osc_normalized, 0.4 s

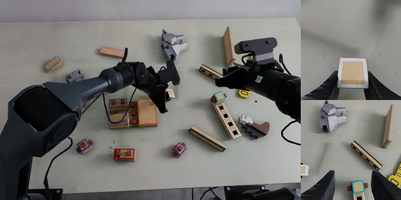R 324 -244 232, 69 12 -72, 17 -99 0, 42. L 351 -76 46, 15 -49 -86, -97 -25 -3, 31. Camera 4 0 717, 44 -3 -90, -2 -100 2

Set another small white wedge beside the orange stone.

[0.000, 0.000, 0.000, 0.000, 0.000, 0.000, 0.11, -0.005, 0.000, -0.001, 0.000, 0.000, 0.000, 1.00]
